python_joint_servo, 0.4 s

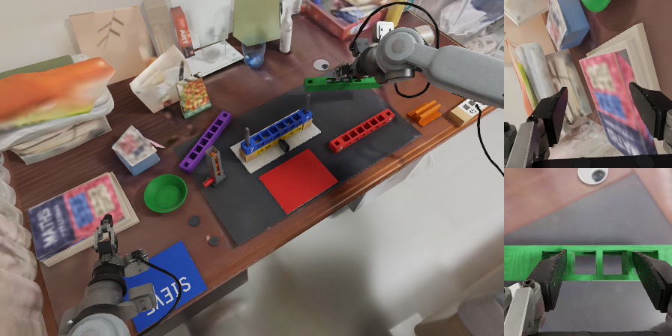R joints -143 -57 109 63 144 -28 58, 777 -264 111, 55 -16 -82, -34 -94 -5, 62. L joints 46 -5 -6 -96 15 -3 19, 618 486 111, 89 -7 -45, -43 24 -87, 56. Camera 231 308 814, 47 -22 -86, -44 -90 -1
right.servo_j([-2.497, -0.994, 1.904, 1.097, 2.520, -0.487, 1.011])
right.gripper.move(0.062)
left.servo_j([0.795, -0.084, -0.106, -1.671, 0.270, -0.057, 0.340])
left.gripper.move(0.056)

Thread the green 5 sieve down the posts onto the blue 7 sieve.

right.servo_j([-2.406, -0.813, 1.902, 1.279, 2.504, -0.544, 0.896])
right.gripper.move(0.021)
left.servo_j([0.840, -0.003, -0.083, -1.752, 0.317, -0.086, 0.222])
